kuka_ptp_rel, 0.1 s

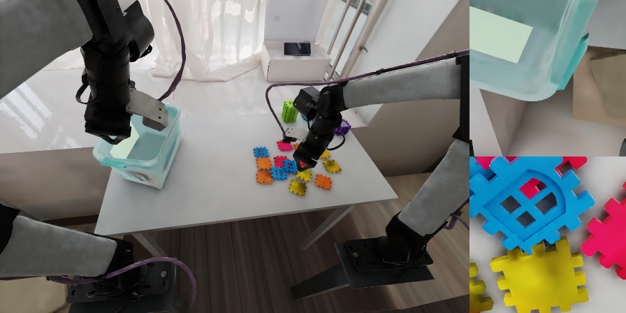R joints 24 103 64 -51 0 -24, 281 -189 56, -1 0 -100, 74 -68 -1, 67. L joints -16 80 84 -88 -22 71, 246 304 257, 19 33 -92, -98 -3 -21, 61. Camera -92 103 560, 62 -10 -78, -10 -99 5

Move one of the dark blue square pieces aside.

R: PTP_REL {A1 0.48, A2 0.88, A3 0.88, A4 0.01, A5 0.02, A6 -3.50}
R: GRIP(68.0)
L: GRIP(62.4)
